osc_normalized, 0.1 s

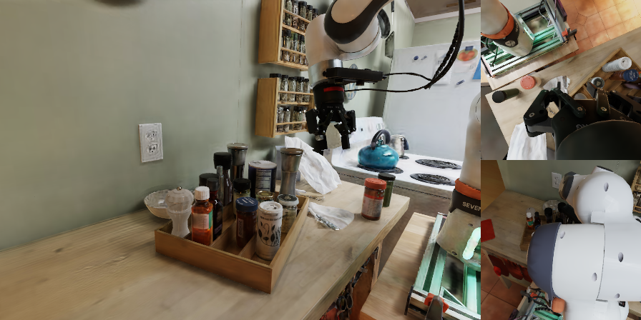R 298 137 220, -32 16 -94, 44 90 0, 68. Camera 59 753 327, 66 -71 -24, -73 -69 3

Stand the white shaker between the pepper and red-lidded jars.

[0.020, 0.089, -0.005, 0.004, 0.003, 0.041, -0.53]
